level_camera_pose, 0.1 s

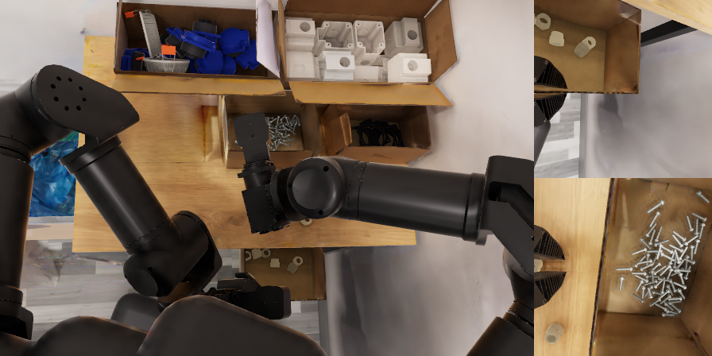R 158 850 174, 27 94 22, 93 -31 21, 11. L 156 923 -22, 64 76 2, 4 -1 -100, 4. Camera 865, 15 96 23, 99 -15 0
R540712294527594522593469521011 L539731245564576502504499400004

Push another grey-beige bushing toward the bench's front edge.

R540713290528594519592468523011 L539731245564576502504499400000
